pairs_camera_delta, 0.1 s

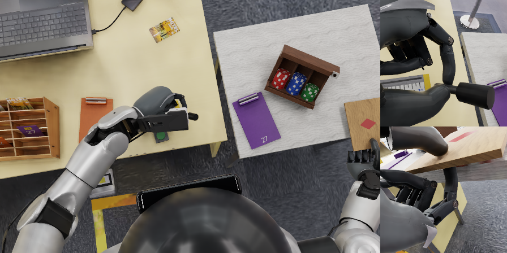R 534 40 1244, -6 -99 14, 13 13 98, 5, tips 49 120 91, 41 129 116, 16 103 60, 2 115 66, -20 114 63. L -16 -31 1088, 65 37 66, -39 91 -12, 5, tips 58 -130 93, 44 -139 106, 21 -111 51, 1 -118 56, -19 -119 55. Camera 1260, 0 -16 -99

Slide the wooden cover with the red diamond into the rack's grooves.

R: position x=+11 y=-11 z=-28 rotation rx=+4.2 ry=+11.1 rz=-11.3 grip=-5 index index_x=+0 index_y=+0 index_z=+0 ring ring_x=+0 ring_y=+0 ring_z=+0 | L: position x=+0 y=+0 z=+0 grip=-5 thumb thumb_x=+0 thumb_y=+1 thumb_z=+1 index index_x=+0 index_y=+0 index_z=+0
